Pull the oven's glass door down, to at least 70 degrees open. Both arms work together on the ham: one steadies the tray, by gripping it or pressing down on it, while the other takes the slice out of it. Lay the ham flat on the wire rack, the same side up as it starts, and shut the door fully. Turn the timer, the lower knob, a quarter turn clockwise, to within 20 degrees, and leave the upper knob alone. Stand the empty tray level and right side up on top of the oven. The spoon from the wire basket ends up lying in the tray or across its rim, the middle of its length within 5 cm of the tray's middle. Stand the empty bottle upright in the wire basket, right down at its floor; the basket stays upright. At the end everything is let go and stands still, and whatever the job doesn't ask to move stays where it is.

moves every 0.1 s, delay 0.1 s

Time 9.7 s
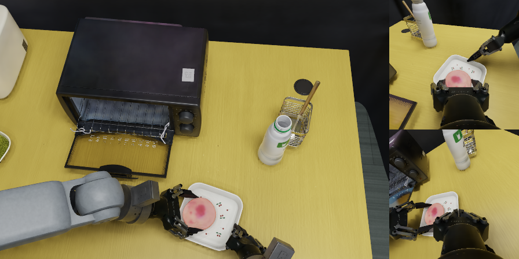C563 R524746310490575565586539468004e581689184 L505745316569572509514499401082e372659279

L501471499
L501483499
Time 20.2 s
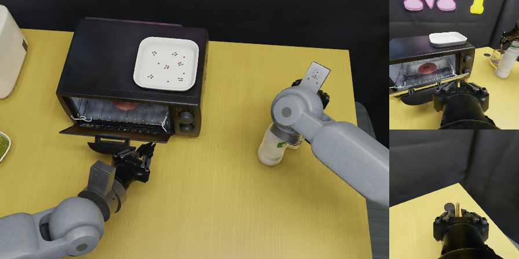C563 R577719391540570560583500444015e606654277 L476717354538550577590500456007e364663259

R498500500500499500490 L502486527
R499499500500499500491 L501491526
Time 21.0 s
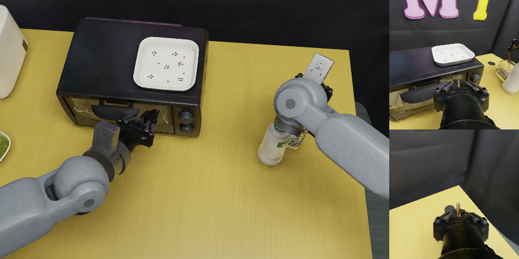C563 R578712392540570559583499445010e607650278 L478709370539549578590500456007e369665266

R509449515 L498504498
R509449515 L497504493
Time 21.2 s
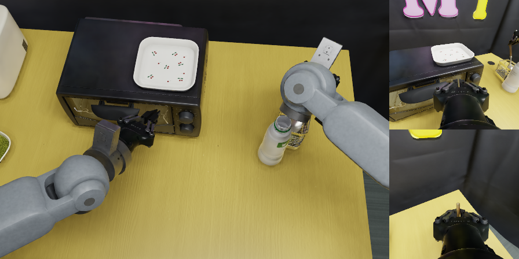C563 R580700395540570559584499445010e608645279 L478709370539550578590499456006e369665266

R500452513501498500490 L499506480500499500505
R489455511501495500490 L503509467499500500505
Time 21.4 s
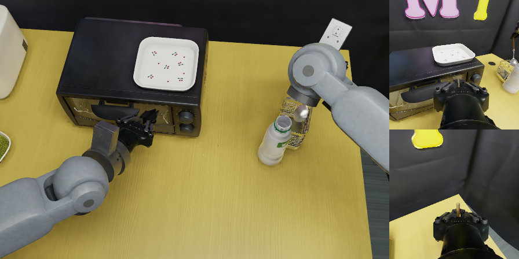C563 R581690398539570560584499446010e608642281 L477708369537548579591500457007e368665265

R467466507500488500490 L509516469496499489511
R451474505499484500490 L511517479494496478509
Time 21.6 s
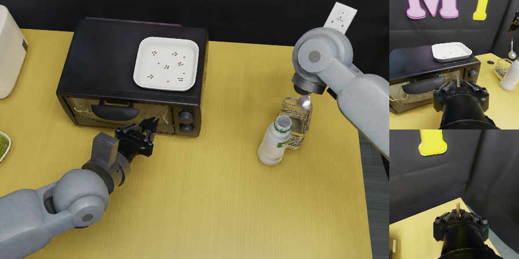C563 R578685399537570562586499450010e607640282 L478709364539547579590496458011e367665262

R443479503499482501490 L507523488493493473513
R443478503499482501490 L507523493493492471509
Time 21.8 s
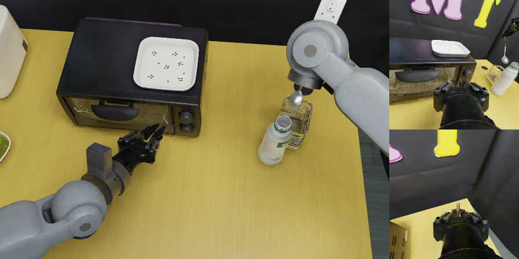C563 R567680400529570565592498461010e606638284 L481711361545542579589478461018e366667258

R444478502499482500490e492478512 L507526494492492470514
R443478503499482500490e491475513 L507525495492492470510e515528473
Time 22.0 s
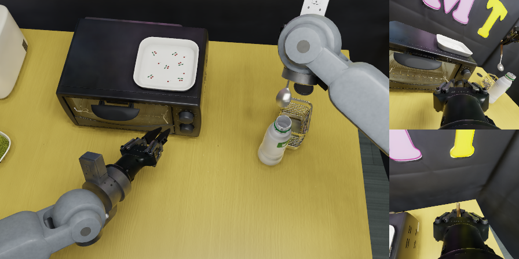C563 R553675401517571568597499476010e604634287 L483715360550533580581451469027e368671253

R446478502499483499490 L507526496492491471514e519531471
R447479502499483500490 L507526495492491470510
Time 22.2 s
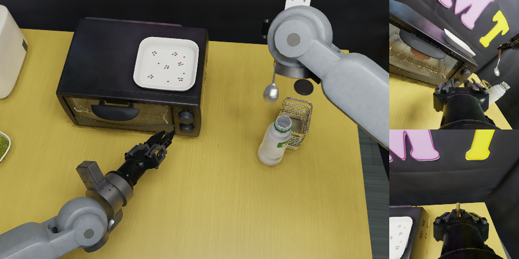C563 R545672402511572569599498486010e603631289 L485717360552527581573437475033e370676249

R446480502498482500490 L507525495492492470514
R447479503498483500490e484473514 L507526495492492470510
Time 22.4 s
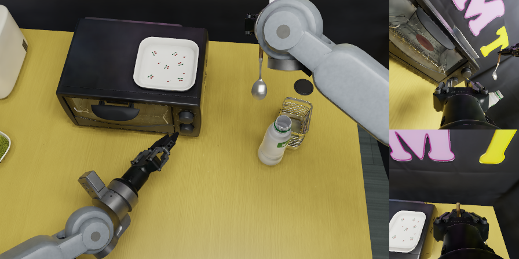C563 R531667402500573568600497502010e599627292 L487721359552518584553417484042e376683243

R446478503499483501490e484455512 L508525496493492470513e537532471
R449478503499483499490 L508526495493492471509e541531470
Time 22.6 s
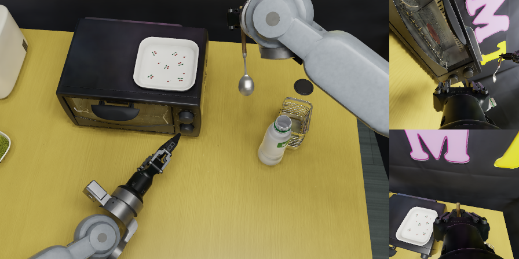C563 R518663403490574567599500515010e596619295 L489724359550509586534406490050e383690237

R452484504499484498490 L503520496495495484506
R451487505500484499490 L501513496497499496500
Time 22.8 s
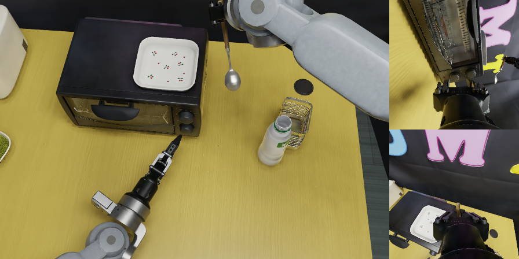C563 R510660403484574565597499525010e593611296 L490727358548506588522403495054e388693234

R453498504499484499490e466450506 L500504498
R454504505499484498490e462459507 L503504496
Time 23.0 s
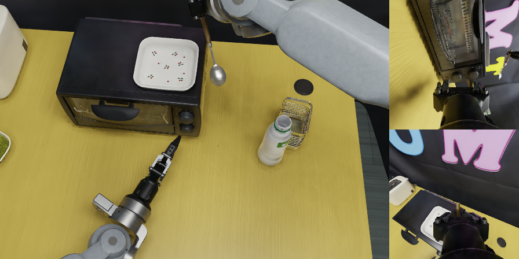C563 R498659403475575561593501537010e587601298 L489728359547506588521402495055e389694233

R455511506500484497490 L503504496
R454516505499484498490 L503504496
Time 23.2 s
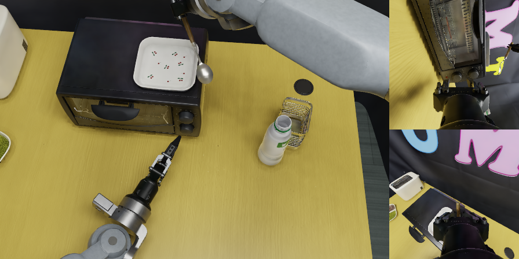C563 R488660404468575557587500549010e579594300 L489728359547506588521402496055e389694233

R463517503498488500490e466495509 L502504497
R473513505500491499490 L502503498
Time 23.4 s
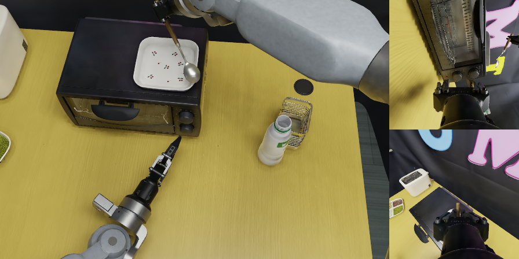C563 R476665403461577551580501560010e570593303 L489728358547506588520402496055e389694233

R489504506501496499490 L501502499
R497501503
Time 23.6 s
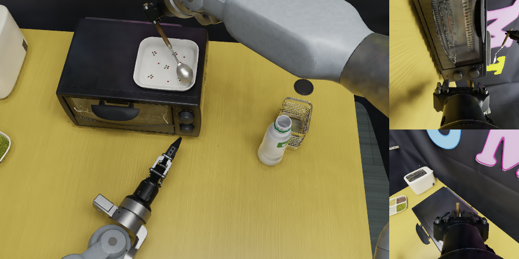C563 R473666404460577550578500563010e567593304 L490729358547506588520402496055e389694233

R502500502
R502501501
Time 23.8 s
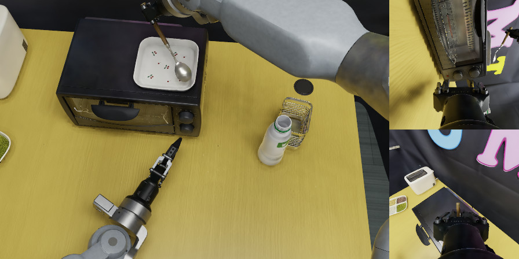C563 R473665405460576550577499563010e566593304 L490729358548507588520402496055e389694233

hold
hold
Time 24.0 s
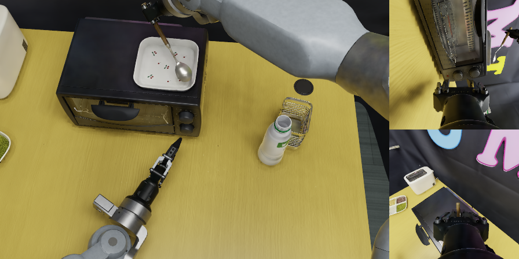C563 R473666405460577550578499563010e566593304 L490729358548507588520402496055e389694233

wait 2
R500510500 L504500508
R500520500 L509501517
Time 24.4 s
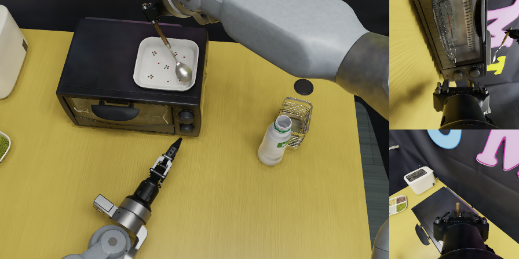C563 R473666405460576550578500563010e566593304 L490729358548507588520402496055e390694233

R500526500 L510500521
R498522501e492501502 L509501520
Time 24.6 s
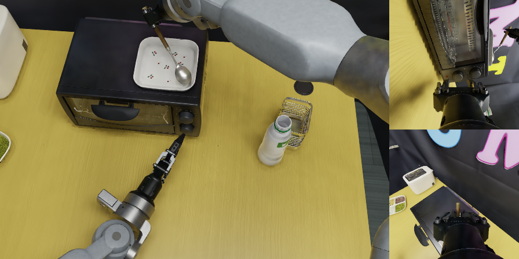C563 R473670405460576550578500563010e566595305 L492729362548506588520402496055e392696236

R494520505e486501503 L507502516
R493520509 L506501513
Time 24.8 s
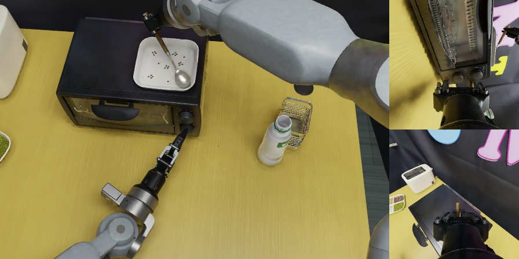C563 R472674406459576550578500563010e565596305 L494729365548506588520402496055e394697238

R493522510 L503502506500500501464
R493523509 L501500502500500500464
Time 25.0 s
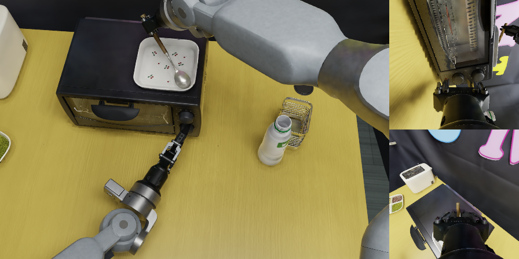C563 R470679408459576550578500563010e561598307 L495729368548507588520402496047e396697240

R494522507 L500500500500500500473
R495521505 L500500501500500500486
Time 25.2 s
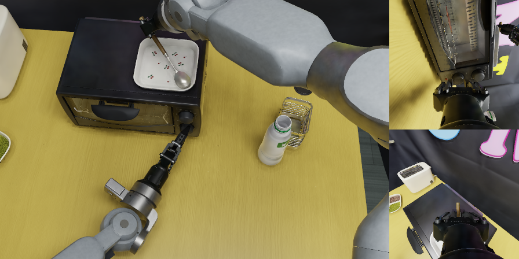C563 R469682410459576550578500563010e559600308 L495729368548507588520402496035e396697240

R496520504 L500500501500500500486
R496520504 L500500501500500500486
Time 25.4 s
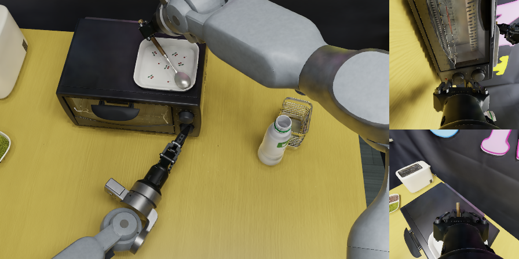C563 R468686411460576550578500563010e557603309 L495729368548507588520402496035e396697240

R497520503 L500500501501500507490
R497520503 L500500501501500514490
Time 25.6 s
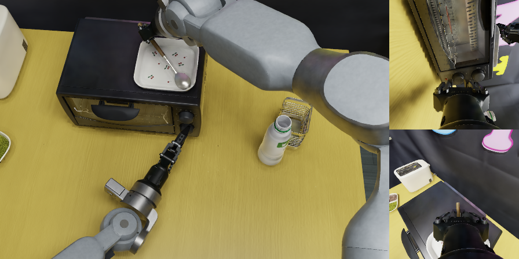C563 R468689412460576550578500563010e555605309 L495729368548507588522403496035e395697240

R498513501500500500523 L500500500501499522490e492495507
R499506500500500500524 L500500500502499526490e493495510
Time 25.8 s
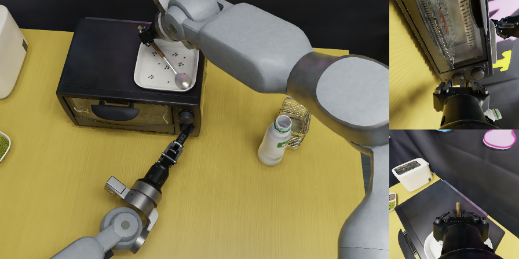C563 R467692412459576550578500563012e554607310 L495730368546512588535406494035e394696242

R500501500500500500520 L500500500502499527490
R500501500500500500506 L500501500502500528490
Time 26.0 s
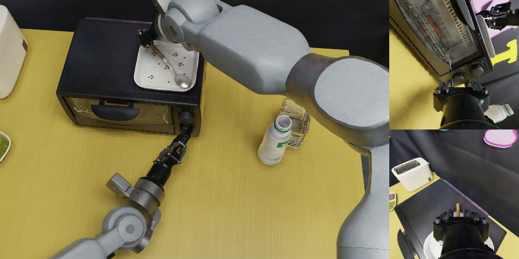C563 R467693413459576550578500563032e554607310 L495730368541520589557418492035e392695245

R504487495500500500510 L500500500502500528490
R508474490500500500509 L500500500502500528490e505500515
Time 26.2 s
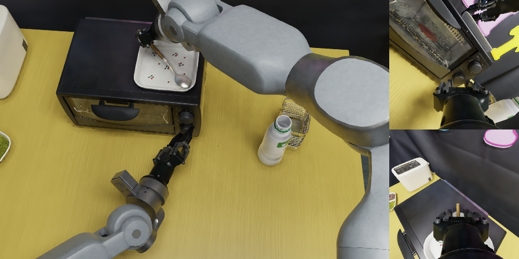C563 R467692412460576550578500563034e555606310 L495730368538525589569428491035e392694248

R515467485501500500516 L500501500502499528490e510503513
R520471480501500500511 L499501500502499527490
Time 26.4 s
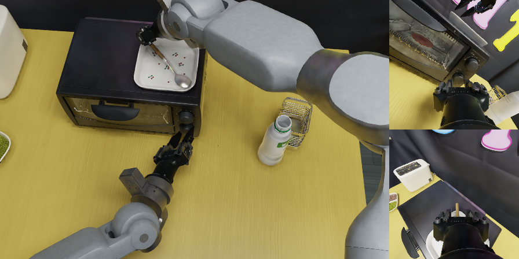C563 R471685410460576551578499562044e560601308 L495730368530532590585449490035e394694252

R533487470501501501515 L499501500502499527490
R542498465502503502510 L499501500502499528490
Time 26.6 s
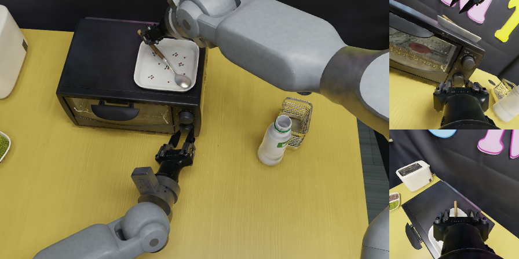C563 R475682406460575552579499562051e566598305 L495730368524534591592463490035e396694255

R548507459501503501515 L499501500502499527490
R546507458501502501510 L499501501502500526490e520506510
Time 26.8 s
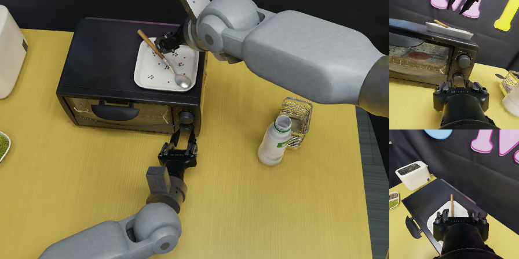C563 R485682400461574555581499559060e578596301 L495730368516537592598482490035e399695259

R546506460501503501514 L499501501502500524490e520506507
R548507460501503501510 L499501500502499521490
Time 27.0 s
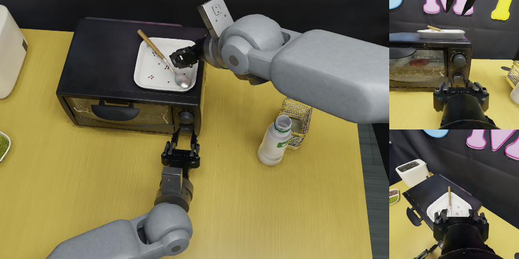C563 R494683392461573557582499557068e588595295 L495730368510537592599501489035e403696261

R547506460502502501514 L499501501501499516490
R548506461502503502510 L499501501501500511490
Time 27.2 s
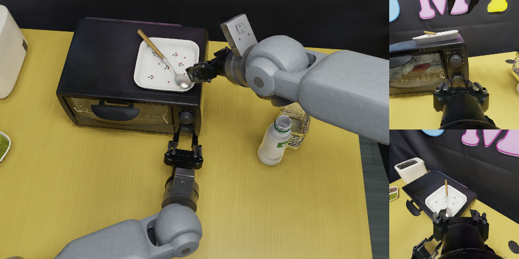C563 R507684383462571559584499555078e600595286 L494730368503537593598518490035e407697263

R547506460502503502514e548514456 L499501501501500506524
R547506461502504501510e547519451 L499501501500500502524e503503496
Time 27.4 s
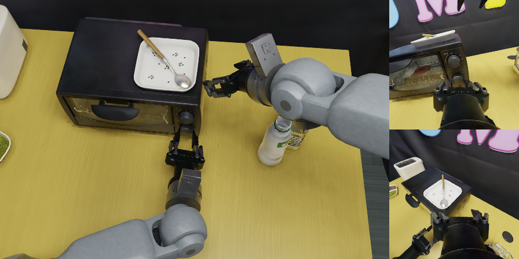C563 R517685376463570562585498553086e610597277 L494730368501536593597522490038e409697264

R546508461501504502512 L500500500500500500520e502503495
R545510461501503502508 L500500499500500499506
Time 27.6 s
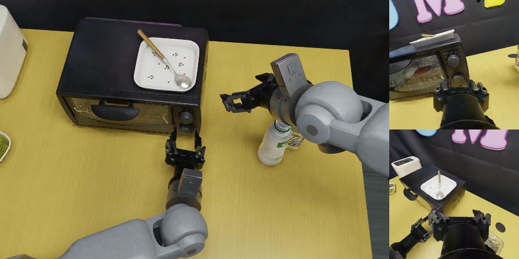C563 R524686370464569563586498550092e617600269 L494730368501537593597523490054e409697263

R546514463501503502508 L500495489
R544516463502504502500 L500490479
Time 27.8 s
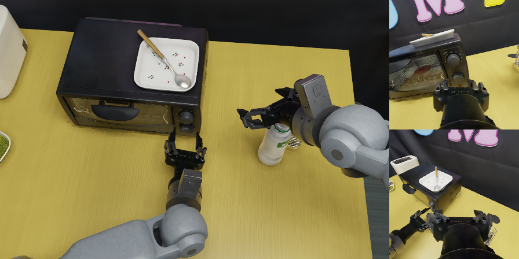C563 R534688363465568565588499548098e623604258 L494730367501537593597523490057e409698262

R543521465502504502500e524531438 L492486469499506496511
R541524464501503502500e518533436 L482483466498512491511e441481472
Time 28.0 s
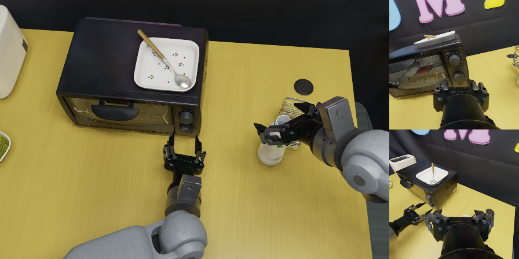C563 R543691356466566567589498546100e629608246 L493728362503537593597521489059e405697260

R535522471500503502500 L470480466498516488519e421463468
R527517478500503502500 L471476465497518486513
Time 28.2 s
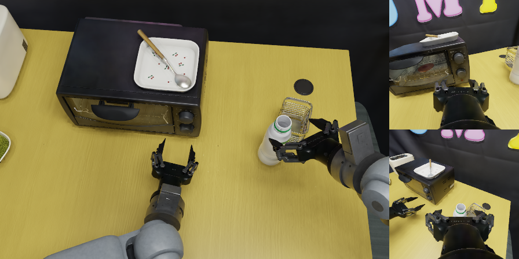C563 R553697348467565569590499544100e632615232 L487725354519539590596512475070e387689253

R513509488 L473478472498515489514
R503504495 L482481479499512492508
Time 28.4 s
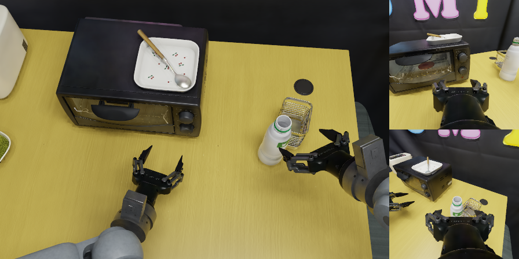C563 R556699346468564569591500542100e632617228 L482722349529539588594505467078e376681250

R498499499 L492491488500506496505
L497496497
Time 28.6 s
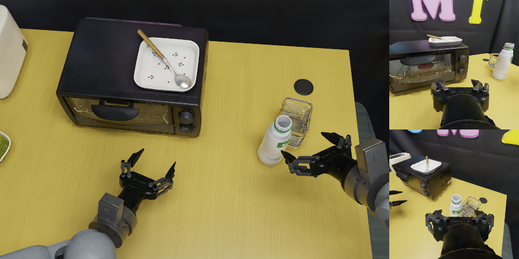C563 R556699345468564569591500542100e632617226 L478719346537538585591501460084e367672248

L502498499
hold
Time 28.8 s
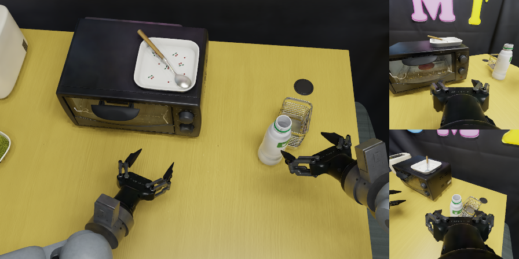C563 R556699345468564569591500542100e632617226 L478719345537537585591500460084e366671247

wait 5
R497511505
R494522510
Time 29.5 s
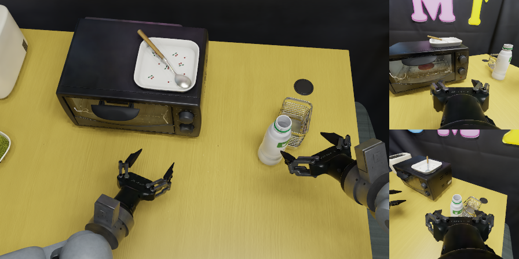C563 R555700345467564570591500543100e632617227 L479719345538537585591500459084e366671247

R492535513
R491540516
